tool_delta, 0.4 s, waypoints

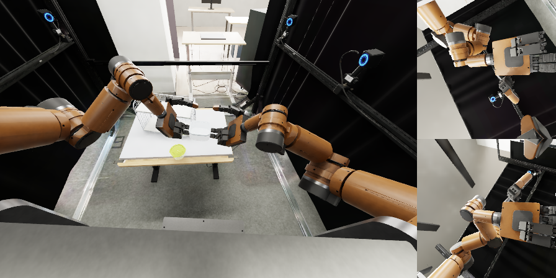R 32 477 531, -89 -36 26, 42 -88 21, 150, tips -96 -45 167, -186 -206 106, -164 -228 95, -37 -90 43, -19 -109 36. L -53 475 541, 99 -7 15, 11 96 -25, 151, tips -94 46 167, -187 207 103, -165 232 95, -37 90 43, -18 109 35. Base. Head 0 50. Camera 835, 2 77 64, 100 -3 0

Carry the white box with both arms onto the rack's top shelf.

R532517527498496498500t501500500i500500500m500500500r500500499l500500500 L521470480499504500500t499500500i500500500m500500499r500500500l500500500 B500500500
